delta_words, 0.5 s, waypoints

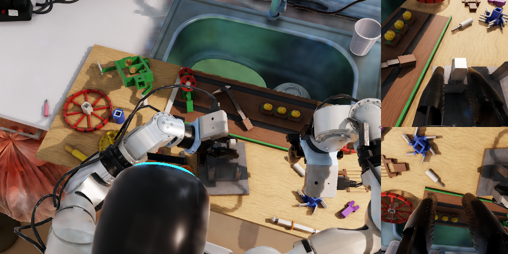R 208 713 315, -4 99 11, -100 -4 2, 31. L 88 793 378, 86 51 3, 3 0 -100, 22. Camera 860, 0 88 47, 100 0 0

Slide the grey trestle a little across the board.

R right 0 tipaway 0 open 1 L right 23 up 6 near 37 tipnear 1 ccw 1 tipright 1 close 22
